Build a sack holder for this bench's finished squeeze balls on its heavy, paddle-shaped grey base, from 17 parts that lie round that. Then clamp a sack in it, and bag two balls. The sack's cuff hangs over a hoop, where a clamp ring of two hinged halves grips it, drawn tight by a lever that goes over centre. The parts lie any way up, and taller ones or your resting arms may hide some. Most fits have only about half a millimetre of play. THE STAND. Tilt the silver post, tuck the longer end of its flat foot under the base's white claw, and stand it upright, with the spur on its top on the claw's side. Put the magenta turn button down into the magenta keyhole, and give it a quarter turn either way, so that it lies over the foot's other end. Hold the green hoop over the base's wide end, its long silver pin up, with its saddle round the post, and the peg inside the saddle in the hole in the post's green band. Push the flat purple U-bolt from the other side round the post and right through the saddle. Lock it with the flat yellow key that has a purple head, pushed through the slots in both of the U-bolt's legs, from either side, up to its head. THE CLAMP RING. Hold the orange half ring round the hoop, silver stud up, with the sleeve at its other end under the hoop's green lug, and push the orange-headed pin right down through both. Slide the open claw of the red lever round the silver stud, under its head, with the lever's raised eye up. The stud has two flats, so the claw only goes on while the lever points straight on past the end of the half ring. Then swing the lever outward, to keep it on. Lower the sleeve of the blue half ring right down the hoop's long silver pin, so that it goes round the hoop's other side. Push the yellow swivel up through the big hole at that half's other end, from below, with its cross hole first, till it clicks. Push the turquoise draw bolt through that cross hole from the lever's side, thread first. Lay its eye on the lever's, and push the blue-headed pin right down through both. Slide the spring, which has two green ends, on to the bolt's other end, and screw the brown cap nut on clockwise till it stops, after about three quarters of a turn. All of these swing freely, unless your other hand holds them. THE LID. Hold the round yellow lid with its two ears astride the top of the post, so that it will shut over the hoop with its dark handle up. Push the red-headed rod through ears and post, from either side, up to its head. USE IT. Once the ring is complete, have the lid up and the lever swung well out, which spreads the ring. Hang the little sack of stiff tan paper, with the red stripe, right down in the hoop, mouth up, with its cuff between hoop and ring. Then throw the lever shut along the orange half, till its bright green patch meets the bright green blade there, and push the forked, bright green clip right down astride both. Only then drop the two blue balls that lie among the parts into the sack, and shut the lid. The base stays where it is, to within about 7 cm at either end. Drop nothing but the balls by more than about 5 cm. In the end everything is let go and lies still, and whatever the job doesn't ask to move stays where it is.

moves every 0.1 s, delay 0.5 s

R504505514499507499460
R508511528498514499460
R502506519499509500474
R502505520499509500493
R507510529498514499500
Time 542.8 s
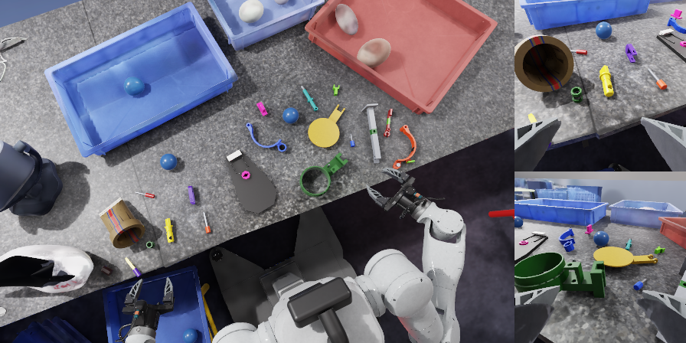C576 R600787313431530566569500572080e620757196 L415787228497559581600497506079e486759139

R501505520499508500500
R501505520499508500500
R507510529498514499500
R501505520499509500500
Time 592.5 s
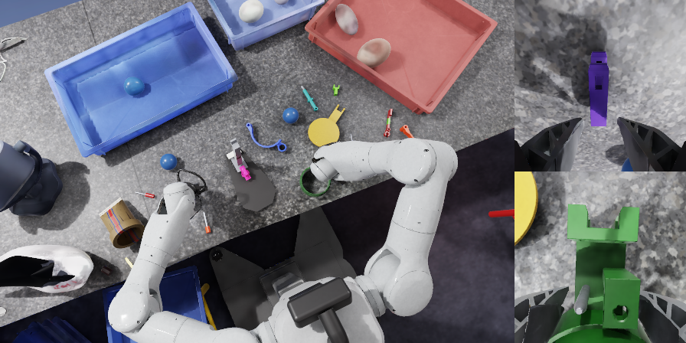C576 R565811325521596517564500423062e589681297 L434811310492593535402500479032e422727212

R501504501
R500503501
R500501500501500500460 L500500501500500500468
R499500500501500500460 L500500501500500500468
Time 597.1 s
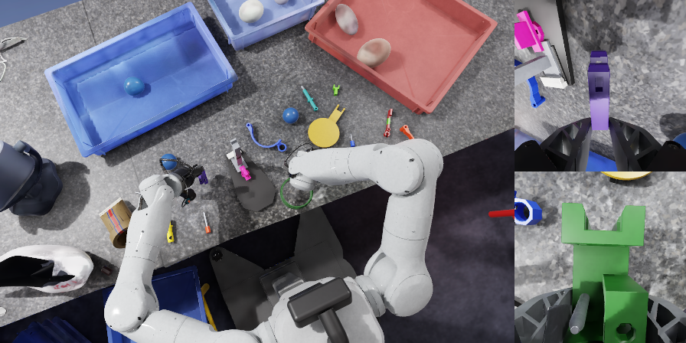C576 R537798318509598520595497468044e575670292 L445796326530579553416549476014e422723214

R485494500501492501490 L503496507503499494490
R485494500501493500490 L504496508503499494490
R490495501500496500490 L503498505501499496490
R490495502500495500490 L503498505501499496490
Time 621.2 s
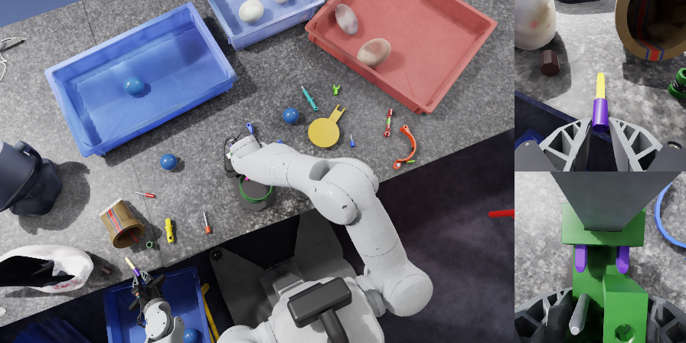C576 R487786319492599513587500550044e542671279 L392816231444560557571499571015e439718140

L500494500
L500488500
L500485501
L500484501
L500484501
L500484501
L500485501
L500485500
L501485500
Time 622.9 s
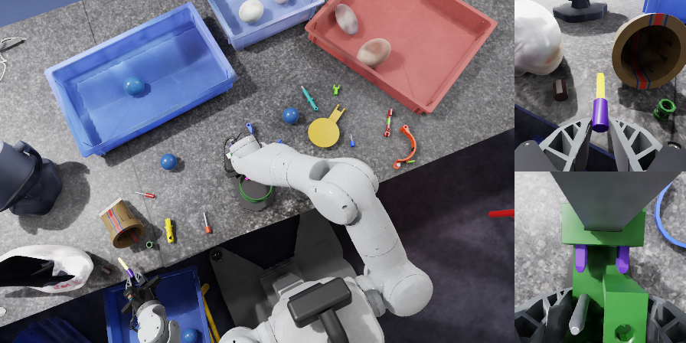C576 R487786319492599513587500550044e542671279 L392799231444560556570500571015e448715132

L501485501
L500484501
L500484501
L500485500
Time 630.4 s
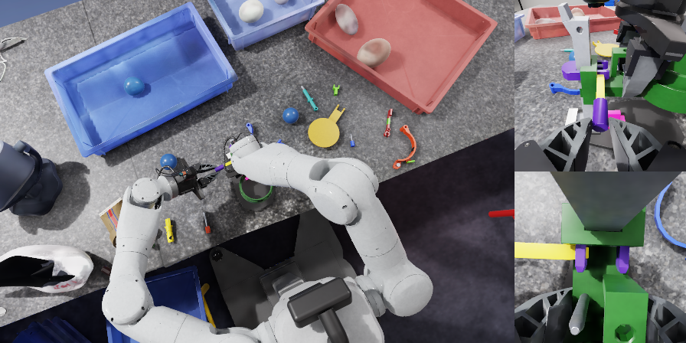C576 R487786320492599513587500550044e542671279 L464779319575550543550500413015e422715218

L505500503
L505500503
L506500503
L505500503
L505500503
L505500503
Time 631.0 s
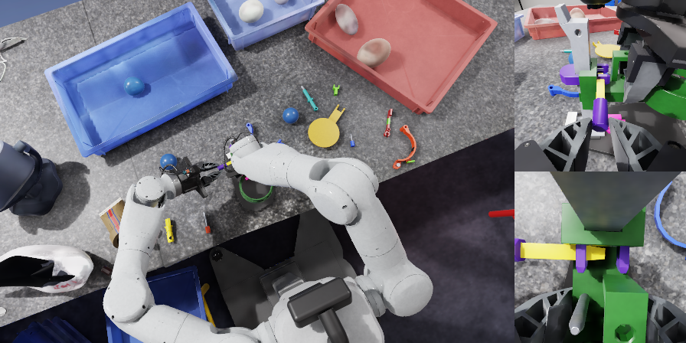C576 R488786320492599513587500550044e542671279 L467779320575550543550500413015e422715219

L506500503
L505500503
L504500502
L504500502
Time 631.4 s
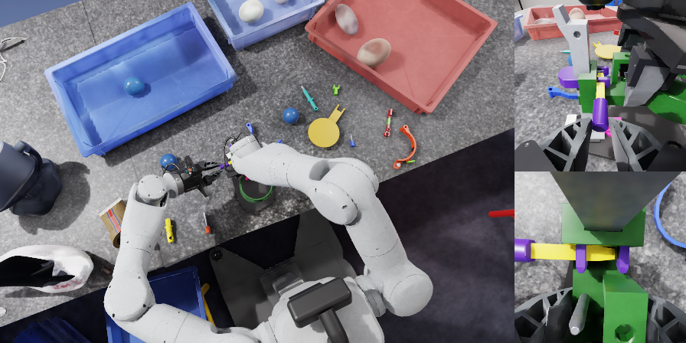C576 R488786320492599513587500550044e542671279 L468780321575550543550500413015e423715220

L504500503
L505500503
L505500503
L505500503
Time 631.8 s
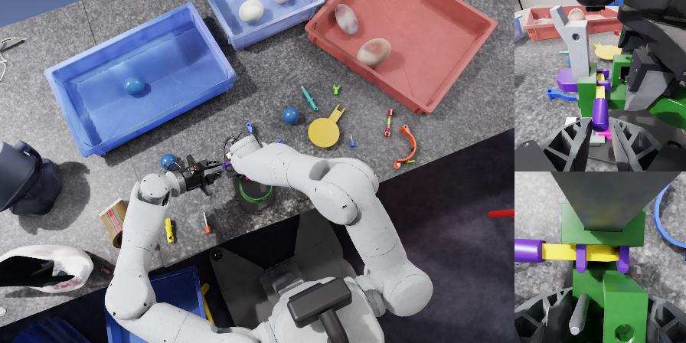C576 R488786320492599513587500550044e542671279 L470780322575550543550500413015e423715220

L505500503
R498500499 L506500503
R498500498 L506500503
R498499498 L507499503
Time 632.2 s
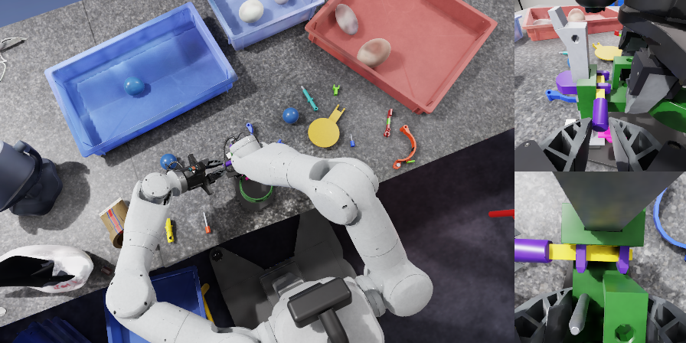C576 R488786320492599514587500550044e542671279 L471780323575550543550500413015e423715221

R498500498 L506499502
R498500498 L506499502
R498500498 L504499501
R498500498 L504499501
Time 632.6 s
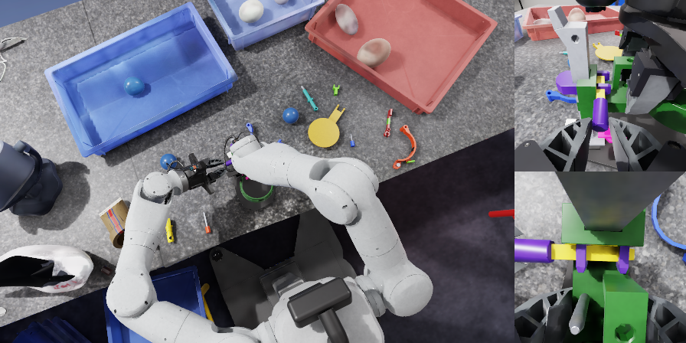C576 R488786320493599514587499550044e542671279 L471780323575550544550500414015e424715222

R498500498 L504499501
R498500498 L504499501
R499500498 L502499500
hold
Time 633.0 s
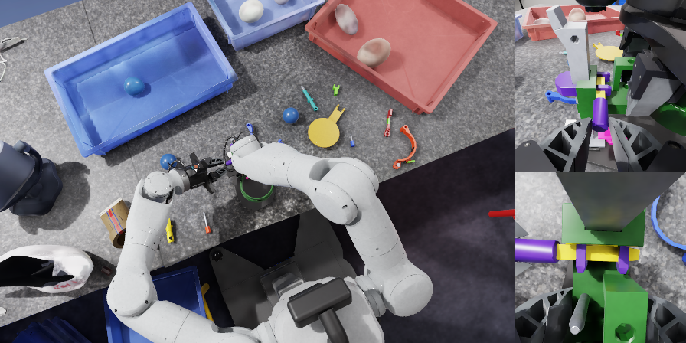C576 R488786320493599514587499550044e542671279 L472780324575550544550500414015e424715222

hold
R500500500501500499514 L501500500500500501514
R500500500501500499511 L501500500500500501511
R500500501500500500508 L500500499500500500508
R504499504 L497501500
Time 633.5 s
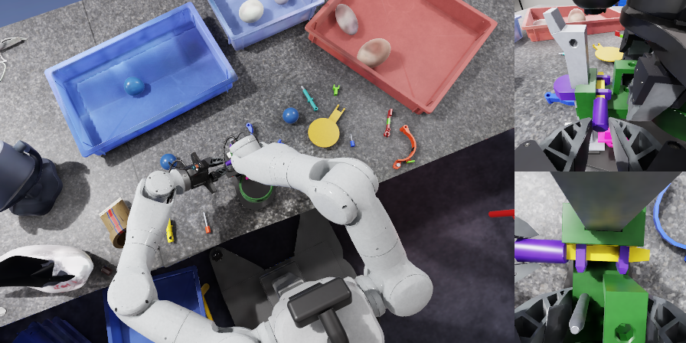C576 R488786320492599514587500550044e542671279 L473780324575550544550500414015e424715222

R504500504 L498501500
R502500503
R501500502
hold
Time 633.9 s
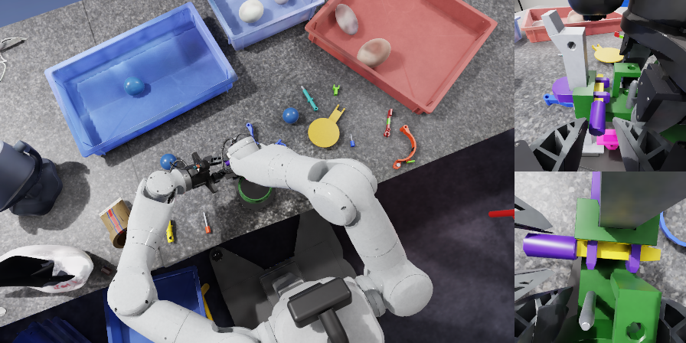C576 R487786319492599513586500550054e541671279 L474779324575550543550500413024e424715222

hold
hold
R501494499 L497499498
R501489498 L495498497
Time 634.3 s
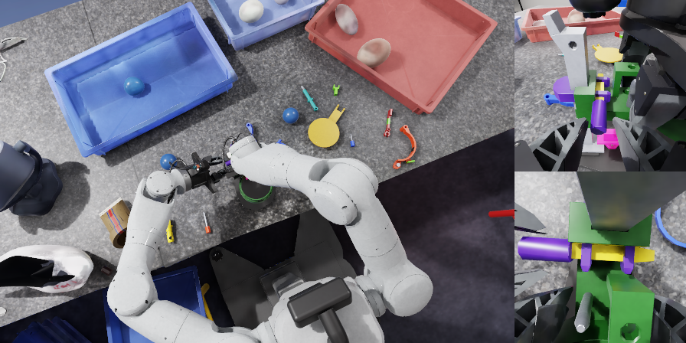C576 R487786319492599513587500550054e542670279 L473779324575550544550500413024e424715222

R501485498 L495496497
R501484497 L496496497
R501484497 L495496497
R500484497 L495496497
R500484498 L495496497
R501486498 L496496497
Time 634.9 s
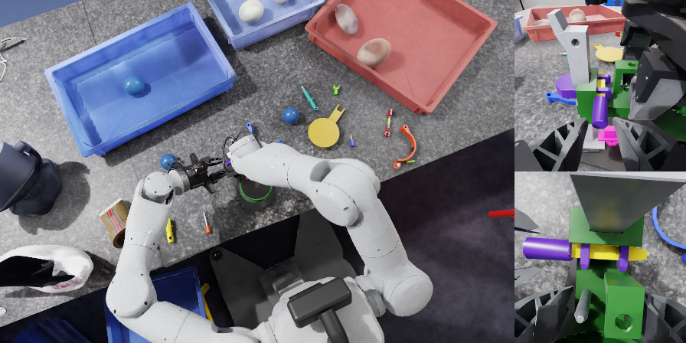C576 R488784319493599514587500550054e542669278 L472779323575550544551500414024e423715221

R501486498 L496496497
R500485498 L496496496
R499484498 L495496496
R500484498 L495496497
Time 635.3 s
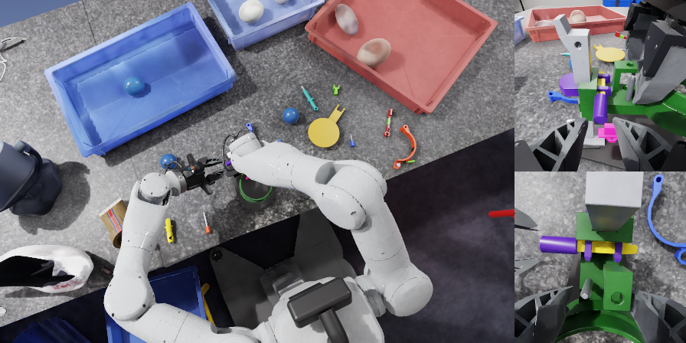C576 R488777318493599514587500550054e544665276 L469777322575550544551500414024e423714220

R500484498 L495496497
R500484499 L495496497
R500484499 L495496497
R500485499 L496497497
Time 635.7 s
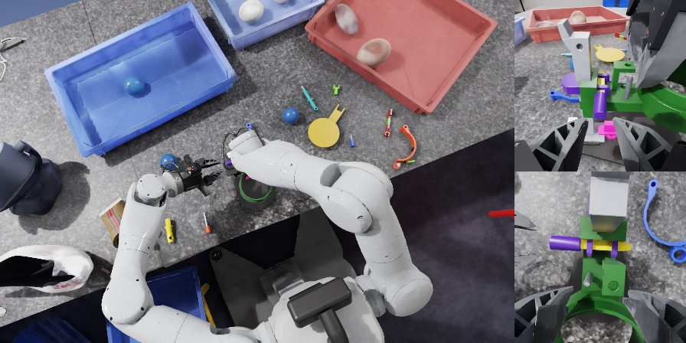C576 R488772318493599514587499550054e546662274 L468776321575550544551500414024e422714218

R499486499 L498498498
R499488499
R499489500e508497502
R499489500e508498503
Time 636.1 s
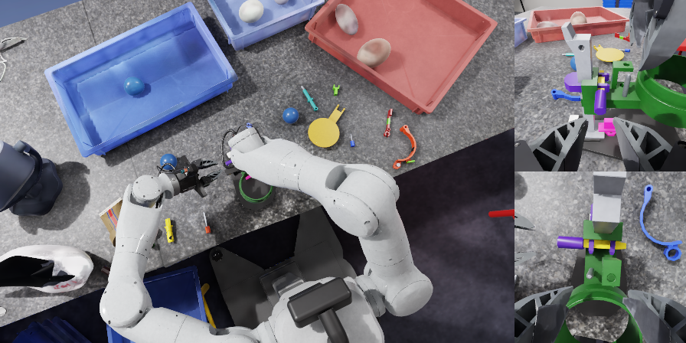C576 R489766318493599513587499550054e548659272 L465774319575550544550500414024e421713217

R498490499
R498491499
R499491500
R499492500
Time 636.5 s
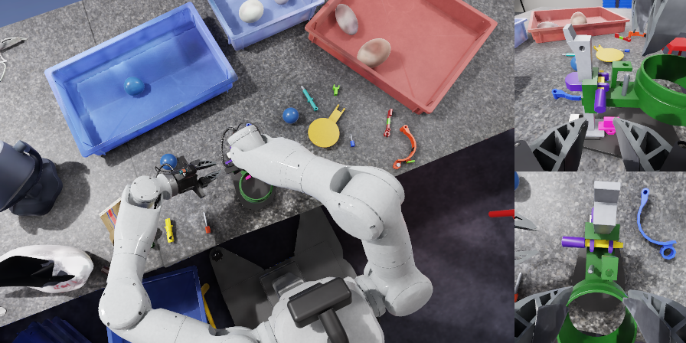C576 R489762317493599514587499550054e549658271 L465774319575550544551500414024e421713216

R499493500
R499494500
R499494500e506500504
R499494500e507500505
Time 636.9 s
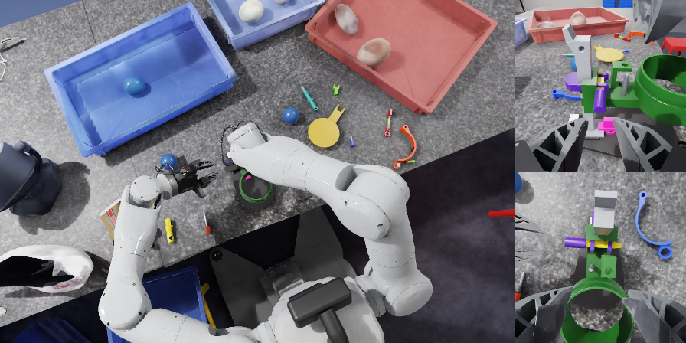C576 R489758317493599514587499550054e551657271 L465774319575550544550500414024e421713216

R497495499
R498496499
R499496499
R499495499
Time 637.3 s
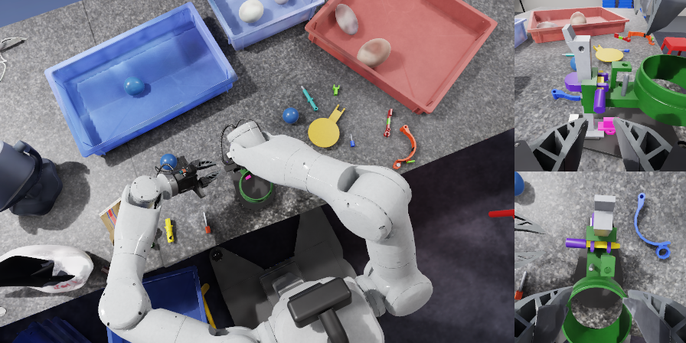C576 R489756317493599514587499550054e551656271 L465774319575550544550500414024e421713216

R499494500
R499494500e507500505
R499494500e508501506
R498496499
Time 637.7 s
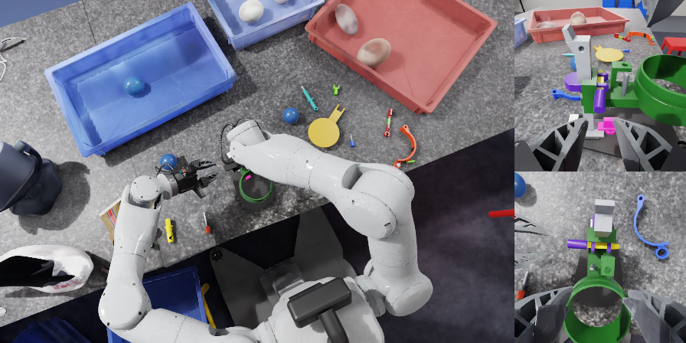C576 R489754317493599514587499550054e553656272 L465774319575550544550500414024e421713216

R499498499
hold
hold
hold
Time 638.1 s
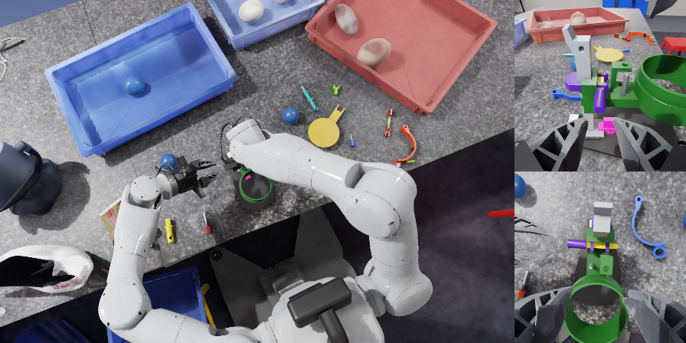C576 R489752317493599514587499550054e554656272 L465774319575550544550500414024e421713216

R502503502499501501500e500501501
R510514511498505502500e501504506
R523528524496511503500e503509513
R537542533493516504500e505514519
R550551540493519504500e507517523
R563557543494521504500e509520524
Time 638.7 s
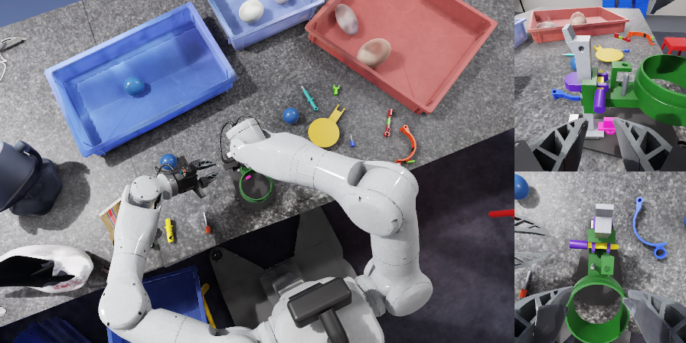C576 R489752317492599513587501550054e555657274 L465774319575550544550500414024e421713216

R574559541495521504500e510522525
R583558537496521503500e511523524
R587553531498520501500e511523521
R585546523499517500500e510521518
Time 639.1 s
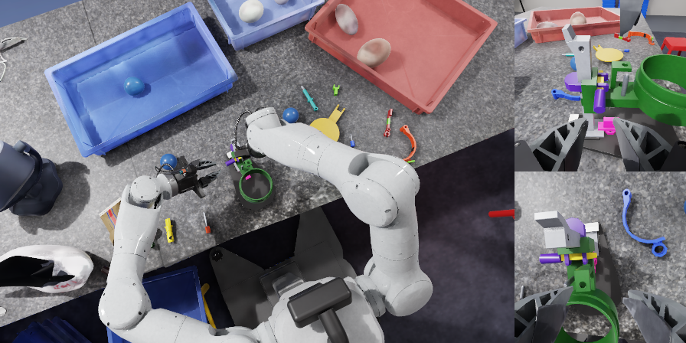C576 R500766330486599508595511531054e557661279 L465774319575550544550500414024e421713216

R576536515500514499500e509518515
R561526509501510498500e508514511
R538515503500506499500e505508506
R516507500e502504503
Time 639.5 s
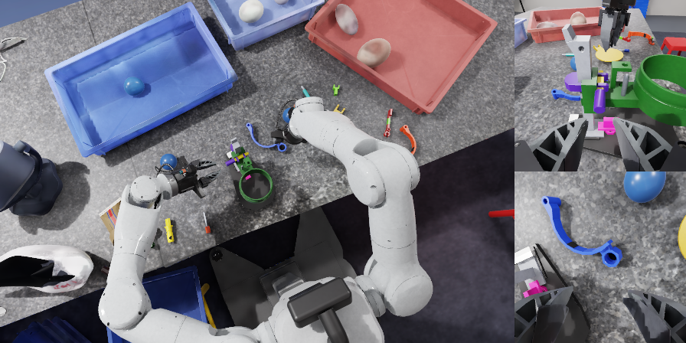C576 R530787346481598508598519502054e561669288 L465774319575550544550500414024e421713216

R505502499
hold
hold
hold
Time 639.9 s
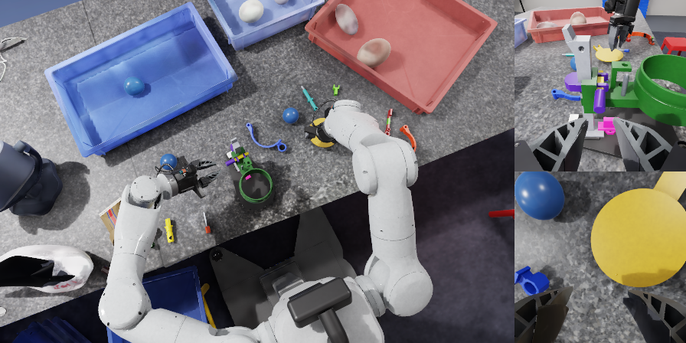C576 R554798351483598512597518487054e564674293 L465774319575550544550500414024e421713216

R506503500e501502501
R524508503501503500500e503506504
R549516504502507499500e506512508
R573520503502510497500e509517511
R592521498502511496500e511522512
R604517494504510494500e513525513
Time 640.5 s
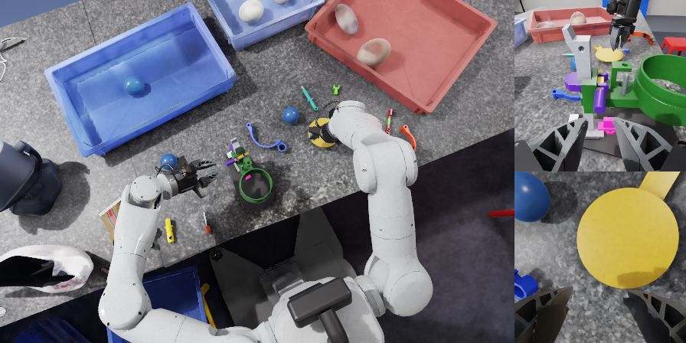C576 R555799351483598511597519487054e565676294 L465774319575550544550500414024e421713216

R612510486504509492500e514526512
R611500480503507492500e514527511
R604491476502506491500e514526509
R592485474502504491500e513523507
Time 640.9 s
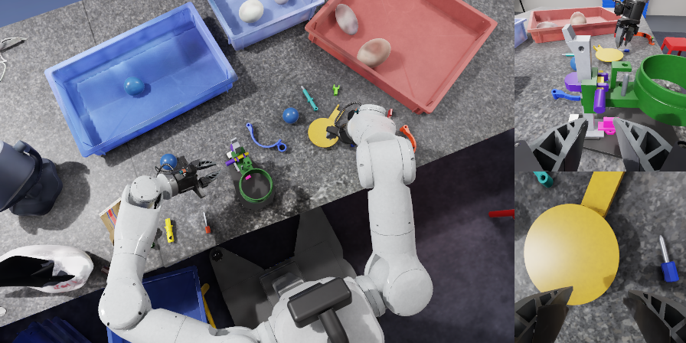C576 R576804353484597517596519478054e568680296 L465774319575550544550500414024e421713216

R575482476501502492500e511519505
R556483478500501493500e509515503
R532489487500500495500e504509502
R513496494e502504501
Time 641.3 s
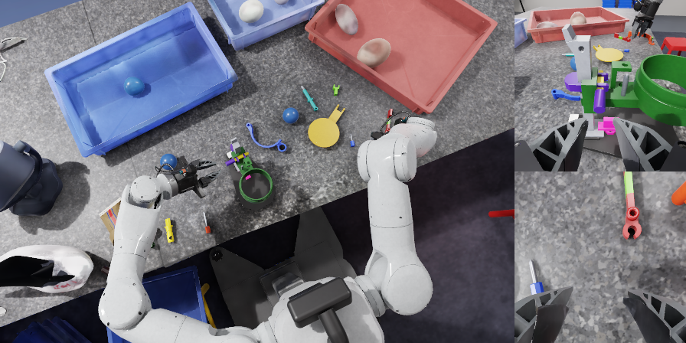C576 R623805348496597525594512467054e574691301 L465774319575550544550500414024e421713216

R503500498
hold
hold
hold
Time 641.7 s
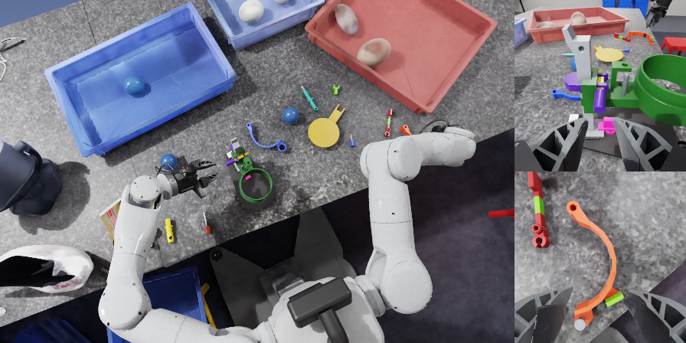C576 R646798340504596527594505466054e577697303 L465774319575550544550500414024e421713216

L500499501e500499500
L501498504500497499500e500499499
L501495508500494498500e499498498
L502493511500492497500e499497497
L501492514500489496500e498496496
L500493514500486495500e498495494
L498494514499484495500e498495493
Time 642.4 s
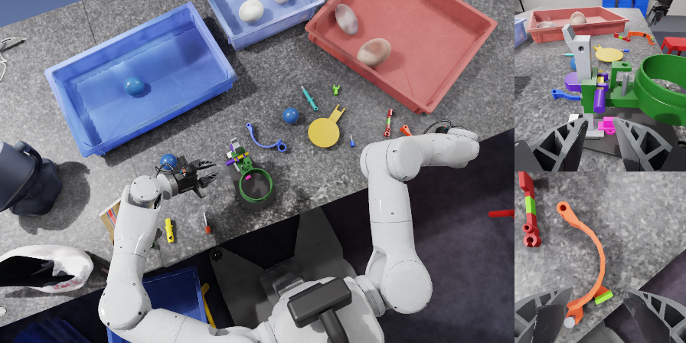C576 R646798340505596527594504466054e578698303 L465774320574550545552500415024e421712216

L496497512497483495500e498495493
L495499510495482494500e498495493
L492505506493481495500e498494492
L490510501491480496500e498494491
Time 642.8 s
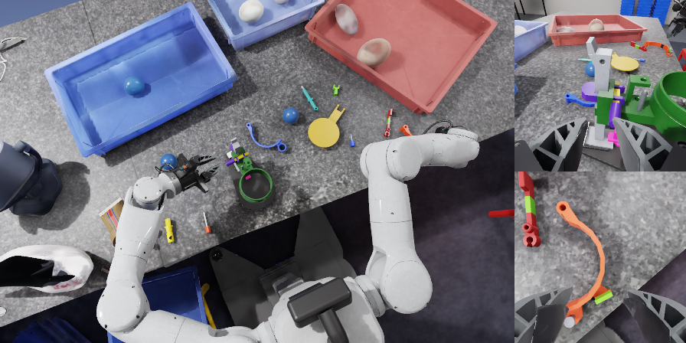C576 R646798340505596526594504466054e578698303 L465770326568545557566497425024e421711214

L490515494489480497500e497494490
L490520486488480498500e497494489
L490524479486481499500e498494489
L491529470483482500500e498494489
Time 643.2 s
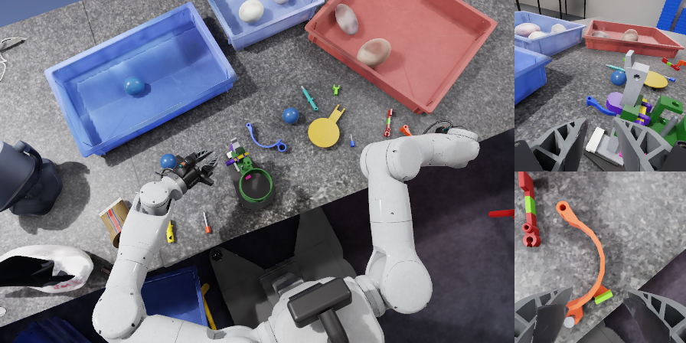C576 R646798340505596526594504466054e578698303 L462770330556545570581488443024e420709212

L493530463482483501500e498494489
L496530456481486501500e498495489
L498529450480488502500e498496489
L499527446480489504500e499496490
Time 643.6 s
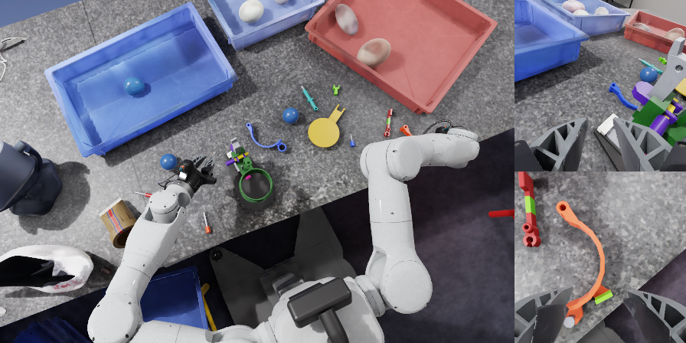C576 R646798340505596526594504466054e578698303 L455779326531558575595477478024e418706207

L502524444481492504500e499496490
L504520443481494504500e499497491
L504516444482495505500e499497491
L505511449484497504500e499498492
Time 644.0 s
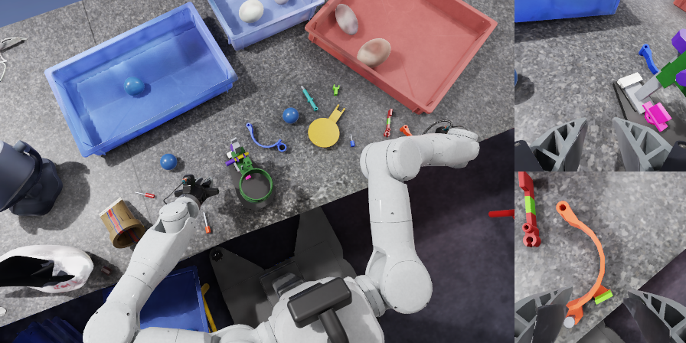C576 R646798340505596526594504466054e578698303 L452792308513578561597477508024e418704202

L504508454486499504500e500498493
L503505461488500504500e500498494
L503503467490500502500e500499495
L502501477493500502500e500499496
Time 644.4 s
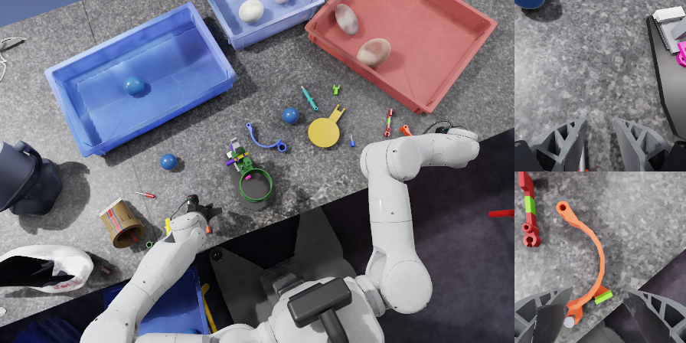C576 R646798340505596526594504466054e578698303 L452801284501593538597489523024e417703199

L501500487496500501500e500499498
L502500495e500500499
hold
hold
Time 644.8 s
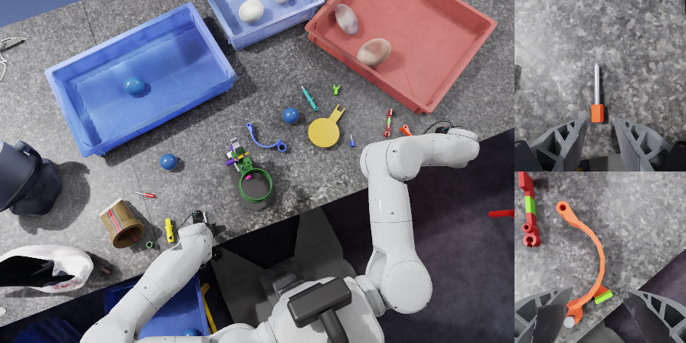C576 R646798340505596526594504466054e578698303 L453804267496598520597498526024e417702196

hold
hold
R501505502500500500471 L500505503
R503510505501499500471 L499510507500499500500
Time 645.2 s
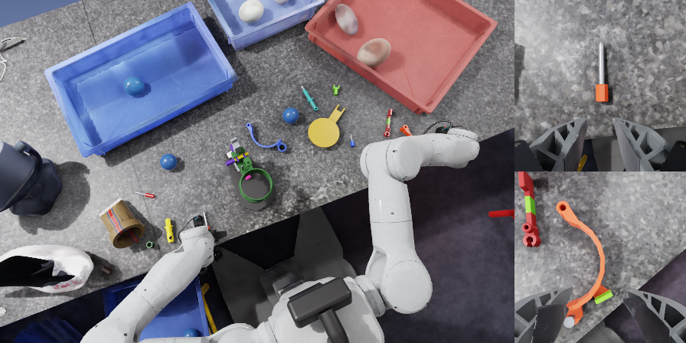C576 R646798340505596526594504466054e578698303 L454804264495598517597500526024e417702196

R502513507501499499484 L498512509
R501510506e498516502 L499510507500499501500
R500510506e497516502 L499510505
R502511504 L499511504
R502511505501499499500 L498512503
R501510505 L498511502
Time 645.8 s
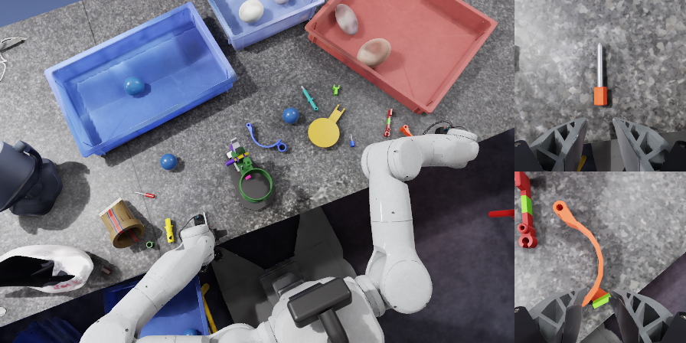C576 R648801341506596527594504466026e579700303 L454807266496599517597500526024e417703199

R500508504 L498509502
R500507504 L499506501
R499507504 L499504501
R499507503 L499503501
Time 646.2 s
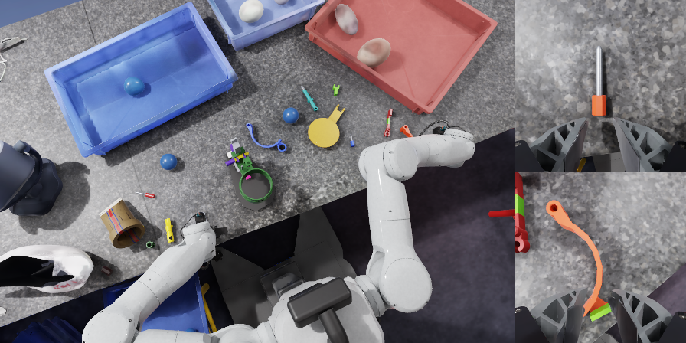C576 R648805343506596528594503467026e579705304 L454811268495598517596500527024e418704202

R499507503 L499502501
R500506503 L499502501
R499505502 L499502501
R499505502 L499502501
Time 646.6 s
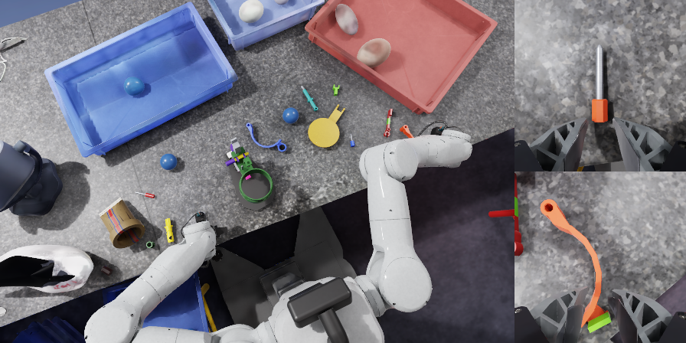C576 R648808344507596528595503468026e580707304 L453813268495599516596500527024e418705204

R499505503 L500502501
R499505503 L499502501
R499503502 L499502500
R499503502 L499503501
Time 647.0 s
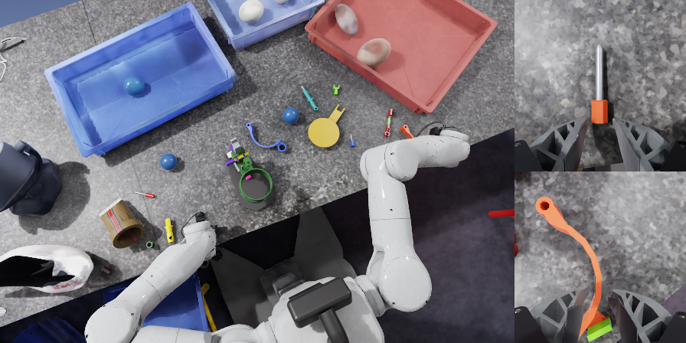C576 R649810344507596528595503468026e581709304 L453814268495599516596500527024e418705204

R499503502 L499504501
R499504502 L499505501
R500504502 L499504501
R499504502 L499503501
